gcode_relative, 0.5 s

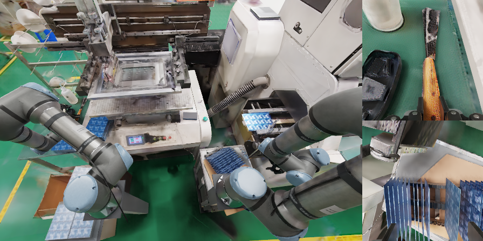R 154 -567 135, 25 25 -94, -85 -41 -33, 88. L 647 751 19, 64 3 -77, 5 -100 0, 23. Camera -92 -32 998, 55 -6 -83, -7 -100 2

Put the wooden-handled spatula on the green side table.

T1 G91 G1 X0.0 Y0.0 Z0.0 A0.0 B0.0 C0.0 S87.3
T2 G91 G1 X-0.9 Y0.3 Z-3.4 A0.0 B0.0 C0.0 S0.4
